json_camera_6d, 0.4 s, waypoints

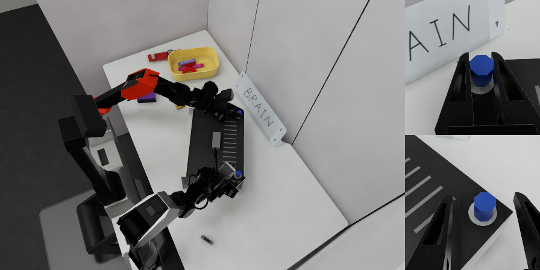R 119 142 1080, 71 -35 62, 65 66 -38, 50. L 148 -89 1225, 94 24 25, -8 86 -50, 17. Camera 1157, 0 -51 -86
{"right": {"position": [0.119, 0.142, 1.080], "rotation": [0.271, -0.672, -0.689, 0.652, 0.655, -0.382], "gripper": 0.050}, "left": {"position": [0.148, -0.089, 1.225], "rotation": [0.336, -0.450, -0.827, -0.083, 0.861, -0.502], "gripper": 0.017}}

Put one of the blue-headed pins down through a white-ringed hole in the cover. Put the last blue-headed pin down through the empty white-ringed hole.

{"right": {"position": [0.114, 0.137, 1.063], "rotation": [0.256, -0.664, -0.703, 0.653, 0.655, -0.380], "gripper": 0.050}, "left": {"position": [0.148, -0.088, 1.227], "rotation": [0.350, -0.450, -0.821, -0.072, 0.861, -0.503], "gripper": 0.003}}
